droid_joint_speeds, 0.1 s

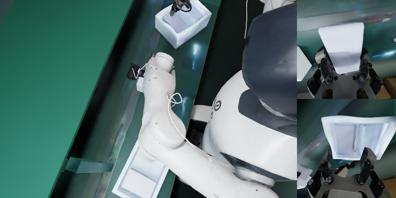R joints -1 0 0 -92 6 36 66, 364 -560 179, 16 -11 -98, -56 -83 0, 93. L joints -16 -107 33 -69 -84 51 -15, 377 -139 134, 16 -8 -98, -8 -99 7, 83. Camera 285 204 1091, 8 -26 -96, -95 -30 0

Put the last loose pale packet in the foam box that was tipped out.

[0.00, 0.00, 0.00, 0.00, 0.00, 0.00, 0.00, 0.24, -0.11, 0.05, 0.00, -0.13, -0.04, -0.03, 0.04, 0.39]
